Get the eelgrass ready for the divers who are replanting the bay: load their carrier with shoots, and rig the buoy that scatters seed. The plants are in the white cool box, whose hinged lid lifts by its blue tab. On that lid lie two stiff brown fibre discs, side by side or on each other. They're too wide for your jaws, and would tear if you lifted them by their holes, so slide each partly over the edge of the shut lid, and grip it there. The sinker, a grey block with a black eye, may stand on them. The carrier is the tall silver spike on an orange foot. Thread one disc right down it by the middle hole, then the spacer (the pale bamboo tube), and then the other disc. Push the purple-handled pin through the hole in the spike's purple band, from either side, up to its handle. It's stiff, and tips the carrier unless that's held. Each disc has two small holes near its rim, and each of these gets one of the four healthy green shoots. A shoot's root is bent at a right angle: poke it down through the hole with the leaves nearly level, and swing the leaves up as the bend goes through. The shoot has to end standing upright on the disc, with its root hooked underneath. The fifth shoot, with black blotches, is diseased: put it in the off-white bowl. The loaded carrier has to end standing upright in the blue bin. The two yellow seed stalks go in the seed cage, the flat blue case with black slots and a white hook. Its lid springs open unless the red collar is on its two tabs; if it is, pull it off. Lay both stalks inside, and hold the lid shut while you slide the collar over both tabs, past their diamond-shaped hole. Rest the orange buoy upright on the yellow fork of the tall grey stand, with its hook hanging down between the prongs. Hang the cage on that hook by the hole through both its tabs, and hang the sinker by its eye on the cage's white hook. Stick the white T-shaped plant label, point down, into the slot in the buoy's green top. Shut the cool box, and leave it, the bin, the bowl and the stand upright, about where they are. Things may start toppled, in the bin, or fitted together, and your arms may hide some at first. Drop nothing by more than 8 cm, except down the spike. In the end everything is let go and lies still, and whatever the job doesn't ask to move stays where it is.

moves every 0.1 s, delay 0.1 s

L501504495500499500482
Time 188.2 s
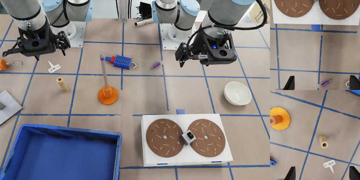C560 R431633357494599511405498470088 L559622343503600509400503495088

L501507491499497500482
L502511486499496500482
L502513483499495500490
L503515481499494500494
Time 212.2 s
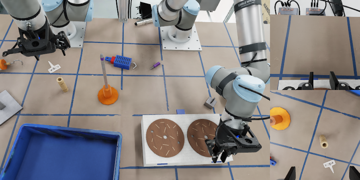C560 R431633357494599511405498470088 L587669271501587450400500497030

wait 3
R499505500
R495520499498500499500
R489541500497501498500
R484563502495501497500
R479581507493502496500
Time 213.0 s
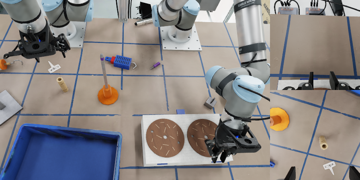C560 R430637357495599510405498470088 L587670271501587450400500497030

R477591513492502495500
R478591519492502496500
R480582522492501496500
R485564520494501497500
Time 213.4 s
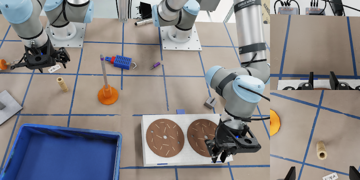C560 R425657359498600504404500472088 L587670271501587450400500497030

R490542515496501498500
R495525509
R497513505
R499506502
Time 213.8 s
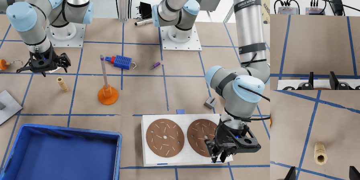C560 R422670363500600501404500473088 L587670272501587450400500497030

R499503501
hold
hold
hold
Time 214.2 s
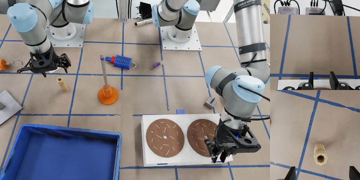C560 R422671364500600500404500473088 L587670272501587450400500497030

hold
R500505500500494500467 L500505500
R500511500500488500467 L500511500
R501517500500483500467 L500516500
R501521500500480500490 L500521500
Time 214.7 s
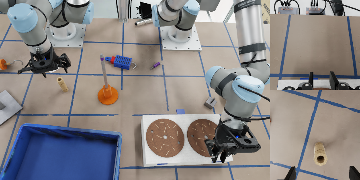C560 R422672364500600500405500469085 L587670272501587450400500497030

R501523501500478500474 L500522501
R501524501500477500489 L499523501
R501524501500477500500 L499520502
R500525500500477500500 L499518502
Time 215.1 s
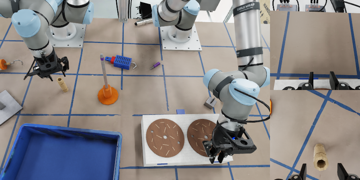C560 R422677364500600500412500453055 L587675272501587450400500497030

R500522500500483500500 L499514506
R500520500500488500500 L499510510
R501517500500493500500 L499507515
R501516500500497500500 L499504518
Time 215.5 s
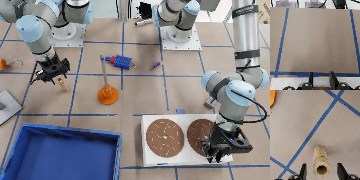C560 R422682364500600500420500440055 L587679273501587450400500497030

R501512500 L499500520
R501508501 L499500522
R500505501500500500460 L499499522
R500503501500500500460 L498499523
